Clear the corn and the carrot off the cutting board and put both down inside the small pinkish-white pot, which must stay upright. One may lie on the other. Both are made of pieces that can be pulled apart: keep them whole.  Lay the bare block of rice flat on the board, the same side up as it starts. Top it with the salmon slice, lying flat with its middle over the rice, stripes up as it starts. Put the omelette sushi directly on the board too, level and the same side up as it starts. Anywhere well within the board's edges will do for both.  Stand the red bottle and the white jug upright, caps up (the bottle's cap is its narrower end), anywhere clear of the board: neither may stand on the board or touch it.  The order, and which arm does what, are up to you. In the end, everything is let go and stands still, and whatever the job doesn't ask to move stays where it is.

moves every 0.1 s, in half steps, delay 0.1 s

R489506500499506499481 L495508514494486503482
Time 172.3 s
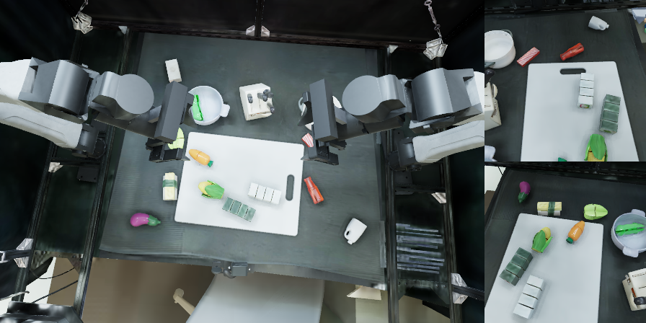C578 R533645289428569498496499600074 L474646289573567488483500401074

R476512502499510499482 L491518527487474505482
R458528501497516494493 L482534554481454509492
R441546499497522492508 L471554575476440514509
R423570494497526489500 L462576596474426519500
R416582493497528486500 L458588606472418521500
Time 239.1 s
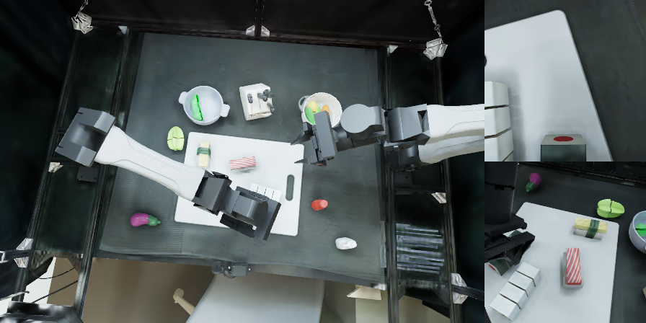C578 R535674290417554490484494599046 L502703254541589481458499409057

L503438500494500486500
L499416501492500482500
L478390509491500478500
L460374517491500475500
L421390535492500479500
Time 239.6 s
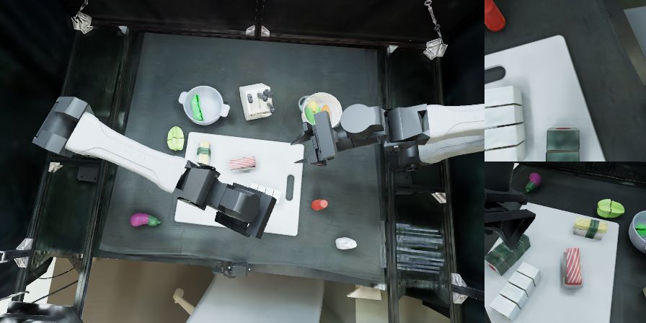C578 R535674290417554490484494599046 L498685255551583476458500409057

L393410548494500483500
L387452551497498489500
L398478544498500493500
L428498534
L450506524501498499500
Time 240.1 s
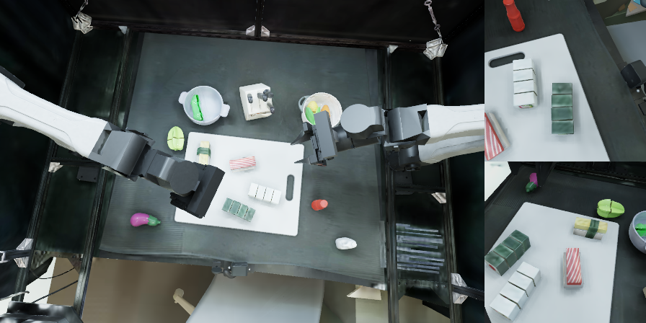C578 R535674290417554490484494599046 L478671264559576473458500409057

L476508514
L490510507
L503510503
L503512503
L503512503
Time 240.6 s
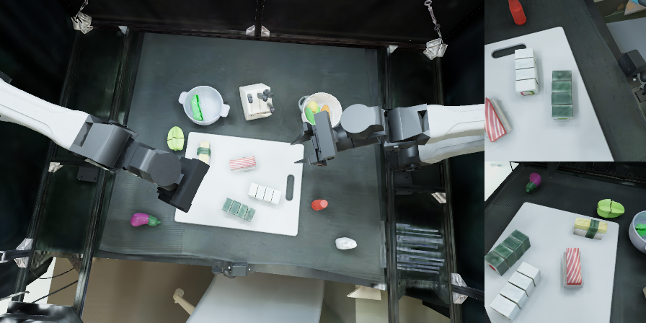C578 R535674290417554490484494599046 L473670266560575472458500409057

L503510503
L504508501
L504508501
L504508501
L503506500
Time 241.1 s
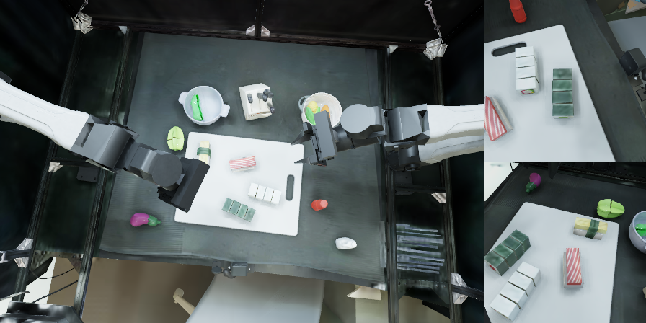C578 R535674290417554490484494599046 L473671266559576473458500409057

hold
hold
hold
hold
hold
hold
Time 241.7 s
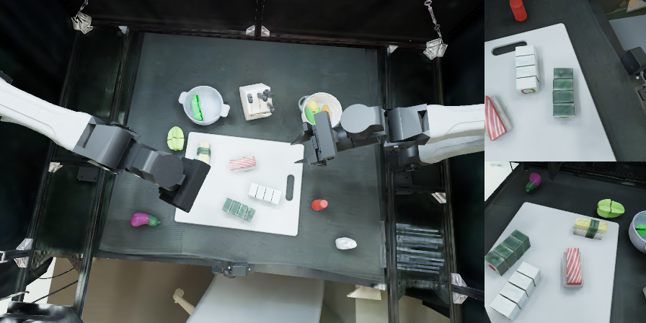C578 R535674290417554490484494599046 L473671266559576474458501409057

hold
hold
hold
hold
hold
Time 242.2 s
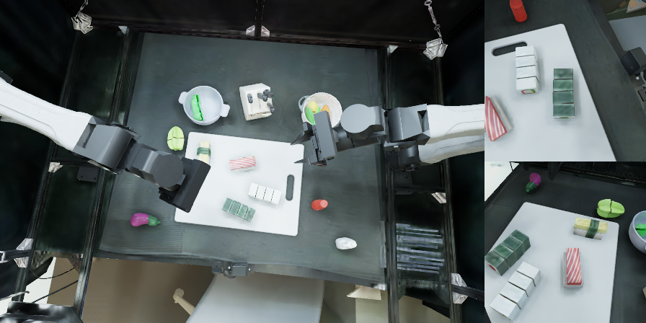C578 R535674290417554490484494599046 L473671266559576473458501409057

hold
hold
hold
hold
hold
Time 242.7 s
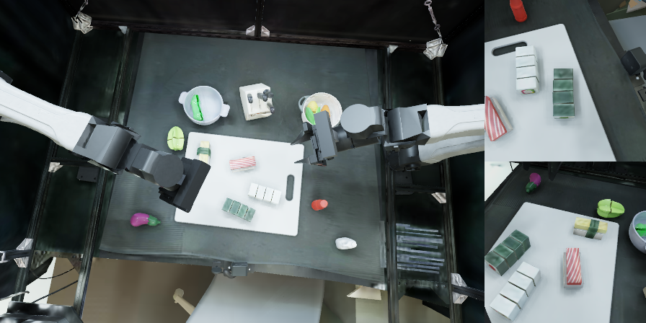C578 R535674290417554490484494599046 L473671266559576473458501409057

done
